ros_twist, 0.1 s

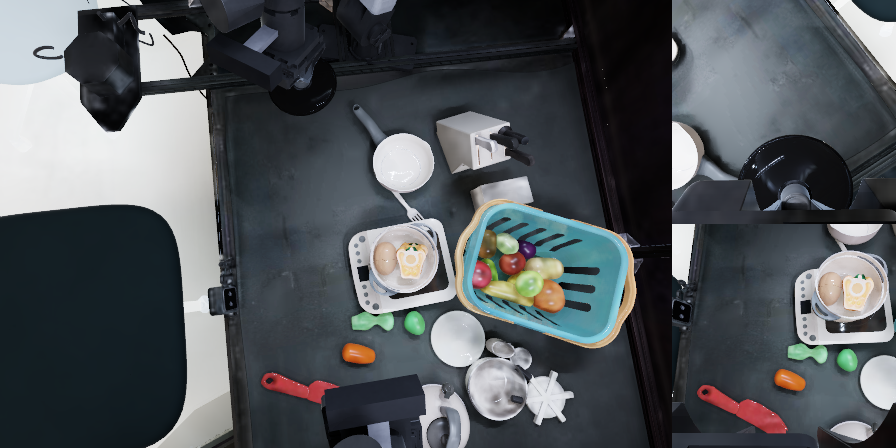R -104 -161 190, -3 47 -88, 100 2 -2, 56. L -133 351 143, -12 -31 -94, -80 60 -9, 25. Camera -119 31 704, 1 11 -99, 99 -14 0

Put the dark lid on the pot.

right_twist: {linear: {x: -0.029, y: -0.028, z: -0.002}, angular: {x: 0.03, y: -0.01, z: -0.02}}
right_gripper: {position: 0.055}
left_twist: {linear: {x: 0.043, y: -0.123, z: 0.022}, angular: {x: 0.04, y: 0.02, z: 0.20}}
left_gripper: {position: 0.020}
